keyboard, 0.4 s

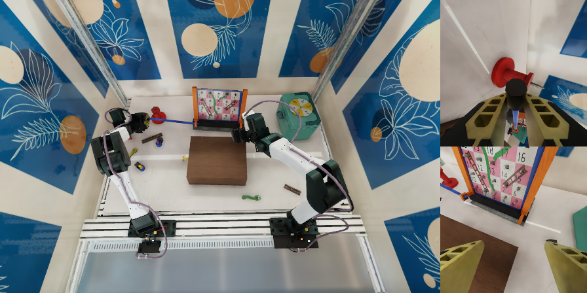R 109 808 550, -25 66 71, 94 -1 33, 89. L -397 897 690, 37 50 78, 8 -86 51, 22. Camera 973, -1 87 50, 100 1 0

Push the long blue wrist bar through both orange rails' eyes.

L> d11 s3 x22
